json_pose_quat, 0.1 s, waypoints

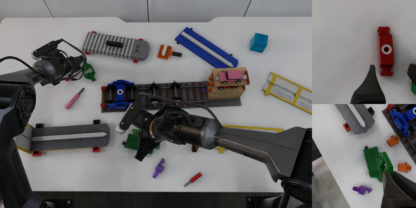R 211 36 138, 18 31 -94, 87 -49 1, 8. L 475 335 46, 40 29 -87, 59 -80 0, 58. Camera 11 5 845, 38 0 -92, -2 -100 -1
{"right": {"position": [0.211, 0.036, 0.138], "rotation": [0.088, -0.848, -0.498, -0.157], "gripper": 0.008}, "left": {"position": [0.475, 0.335, 0.046], "rotation": [0.079, -0.917, -0.303, -0.246], "gripper": 0.058}}

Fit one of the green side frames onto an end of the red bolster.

{"right": {"position": [0.212, 0.037, 0.139], "rotation": [0.088, -0.850, -0.495, -0.159], "gripper": 0.000}, "left": {"position": [0.482, 0.342, 0.030], "rotation": [0.078, -0.917, -0.301, -0.249]}}
